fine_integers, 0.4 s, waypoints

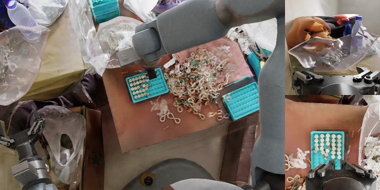R 434 -205 46, 0 0 -100, 96 -27 0, 14. L 536 212 153, 95 -14 -28, -15 -99 -1, 103. Camera 168 -2 1117, 20 -13 -97, -56 -83 0
43404,-20500,4580,24985,19010,40,1388,53557,21176,15338,24458,-1972,18310,10320

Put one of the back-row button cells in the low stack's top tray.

43901,-20837,3980,24985,18962,72,1469,53557,21176,15338,24458,-1972,18310,10320
